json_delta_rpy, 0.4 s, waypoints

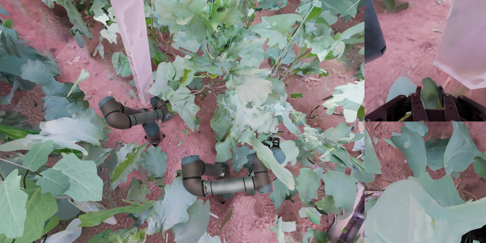R 374 -428 434, 50 -1 -86, 0 100 -1, 88. L 203 542 79, -23 47 -85, 80 59 10, 38. Camera -280 -187 1758, 29 24 -92, 64 -77 0

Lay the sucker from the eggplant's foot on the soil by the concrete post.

{"left": {"position": {"x": -26.3, "y": 12.9, "z": -21.8}, "rotation": {"roll": -2.0, "pitch": 8.8, "yaw": -7.9}, "grip": 0.43}}
